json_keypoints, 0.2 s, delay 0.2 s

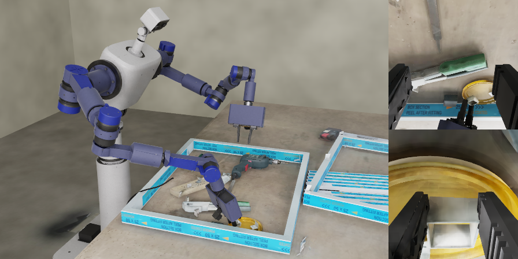R 691 -354 37, 24 27 -93, -74 68 0, 23. L 632 1 219, 1 -38 -93, 100 4 0, 40. Base. Camera 1038 -1617 871, -34 87 -34, 93 36 0
{"right": {"points": [661.7, -386.7, 148.9, 706.8, -369.0, 37.0, 675.4, -340.0, 37.1]}, "left": {"points": [630.8, 45.9, 329.9, 662.6, 1.8, 218.7, 602.2, -0.5, 218.8]}, "base": [0.0, 0.0, 0.000]}

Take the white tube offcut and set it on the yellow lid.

{"right": {"points": [662.3, -383.6, 149.4, 705.3, -363.5, 37.6, 678.1, -338.6, 37.7]}, "left": {"points": [630.6, 45.8, 329.9, 662.7, 1.8, 218.8, 602.0, -0.6, 218.8]}, "base": [0.0, 0.0, 0.001]}
